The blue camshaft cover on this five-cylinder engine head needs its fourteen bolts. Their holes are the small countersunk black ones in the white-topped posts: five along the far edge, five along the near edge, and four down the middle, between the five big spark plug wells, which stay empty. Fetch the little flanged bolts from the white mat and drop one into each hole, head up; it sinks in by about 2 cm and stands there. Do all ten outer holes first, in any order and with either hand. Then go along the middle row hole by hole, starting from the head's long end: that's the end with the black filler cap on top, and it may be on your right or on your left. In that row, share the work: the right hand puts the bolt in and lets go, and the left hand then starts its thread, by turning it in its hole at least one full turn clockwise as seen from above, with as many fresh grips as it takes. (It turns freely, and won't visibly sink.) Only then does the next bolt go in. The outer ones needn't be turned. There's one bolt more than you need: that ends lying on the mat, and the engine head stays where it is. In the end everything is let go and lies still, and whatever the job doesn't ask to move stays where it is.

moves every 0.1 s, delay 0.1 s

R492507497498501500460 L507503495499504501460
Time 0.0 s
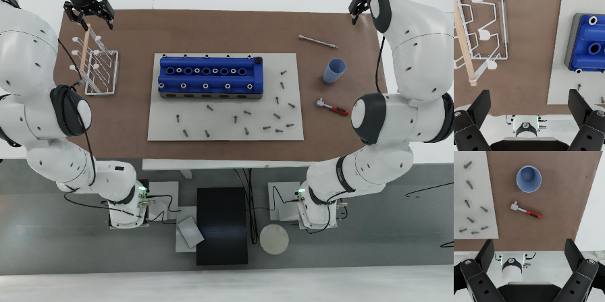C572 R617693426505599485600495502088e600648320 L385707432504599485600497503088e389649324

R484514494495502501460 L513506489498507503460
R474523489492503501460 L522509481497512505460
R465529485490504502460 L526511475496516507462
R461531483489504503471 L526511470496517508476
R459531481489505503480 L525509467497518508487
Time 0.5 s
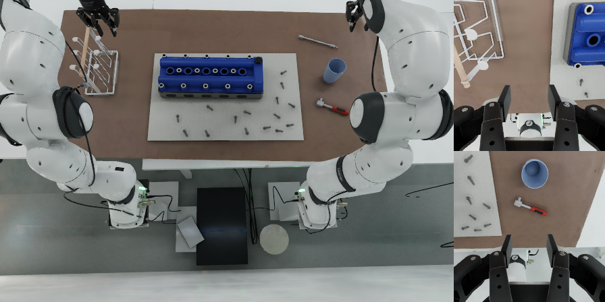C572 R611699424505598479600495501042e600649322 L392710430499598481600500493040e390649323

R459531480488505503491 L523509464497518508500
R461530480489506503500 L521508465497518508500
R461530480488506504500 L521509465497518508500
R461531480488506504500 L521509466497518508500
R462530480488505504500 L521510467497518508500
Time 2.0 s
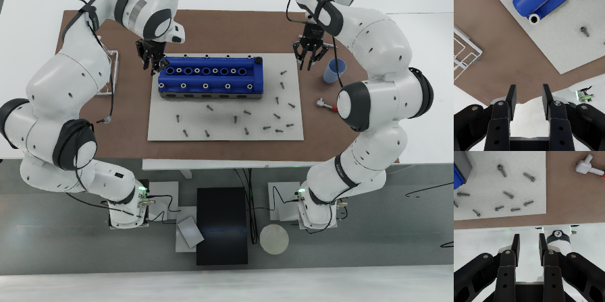C572 R574735409492581442599501487027e595654335 L427726401462590479574516435033e397647312

R465536485489506502500 L517508472497518508500
R467536487489506503500 L517508473497518508500
R469538488489506503500 L519509473497519509500
R471538489489506503500 L521511472497520510500
R475532491491506502500 L518510477497518509500
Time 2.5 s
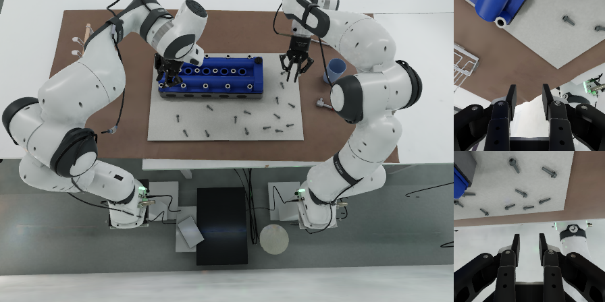C572 R563748404487572431598500482027e593658343 L437731391452586484557518420033e399648310

R479529493492505502500 L519512477496518509500
R482526494493505502500 L521515479496519509500
R485520496494505502500 L519514483496517509500
R487517497495505502500 L522517482496518509500
R488515498496504501500 L524518481495519510500
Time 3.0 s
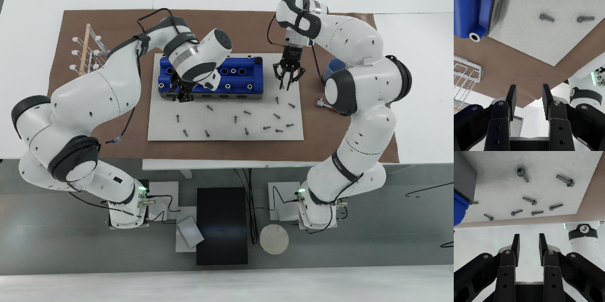C572 R559760402484564425598500479027e592663350 L447736382442581493537519409033e401648310

R489511499497504501500 L521516484495517509500
R490508500498503501500 L523518483495518509500
R491506501499503501500 L524519483495519510500
R491504501499503501500 L521516486496517509500
R491503501500503501500 L523519484496517509500
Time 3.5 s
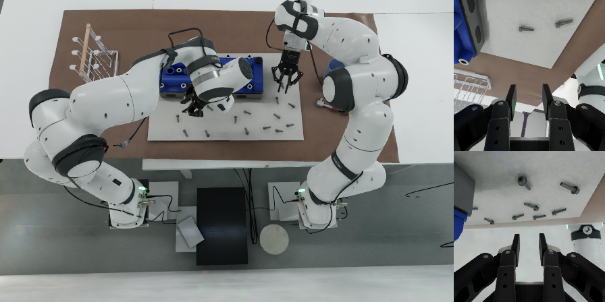C572 R558764401483562423598500478027e591665352 L456743374435576501518516403033e406649313

R491502501500503501500 L525521484496518509500
R492502501 L523519487496517509500
R492501500 L524522487496518509500
R492500500 L526525488495518509500
R492500500 L523523491496516509500
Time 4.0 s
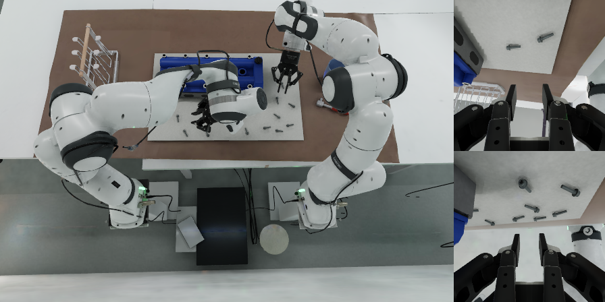C572 R558765401482562423597500478027e591665353 L465753365430570513493512401033e413652319

R492500500 L522526492496517509500
R494500500 L520526494496516509500
R496501500 L517522495496515508500
R497501499 L514520498496513507500
L511517500497512506500
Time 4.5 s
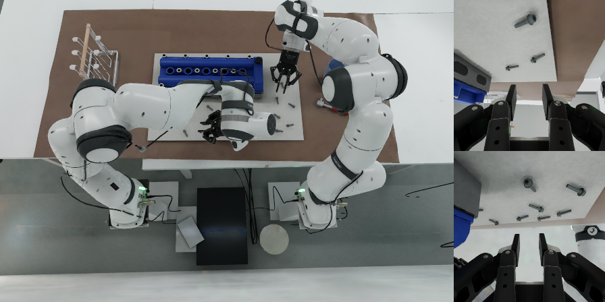C572 R556765401480561424597501475027e591665353 L471763361428565524473506404033e420656324

L509514502498510505500
L508510503498508504500
L507509503499507503500
L507508504499507503500
L507508504499507502500
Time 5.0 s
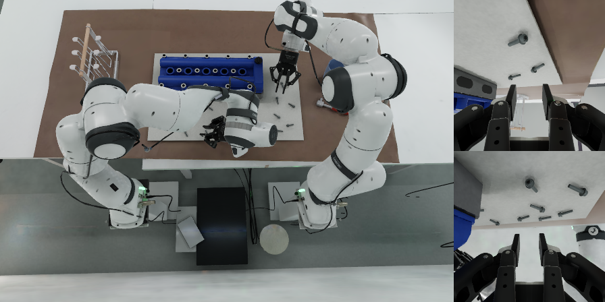C572 R555765401480561424597501475027e591665353 L472768359427562528465501406033e424659327

L506507504499506502500
L506508504500505501500
L505508504500504501500
L505507504500503501500
L505506504
